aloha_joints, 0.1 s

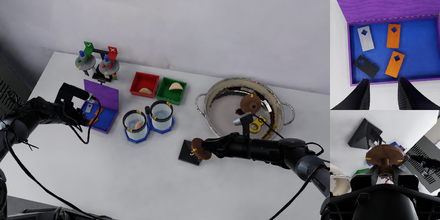R joints 5 99 -45 79 57 -82, 299 -86 113, 15 84 -52, -61 49 63, 26. L joints 17 83 -42 -27 28 48, 321 342 99, 45 -5 -89, -21 -98 -5, 24. Camera 22 -10 796, 47 10 -88, 20 -98 0
[0.300, 1.454, -0.733, -0.464, 0.496, 0.841, 0.24, 0.082, 1.729, -0.782, 1.377, 0.987, -1.437, 0.27]

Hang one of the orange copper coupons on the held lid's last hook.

[0.211, 1.703, -0.946, -0.452, 0.518, 0.831, 0.24, 0.082, 1.729, -0.782, 1.377, 0.987, -1.437, 0.00]
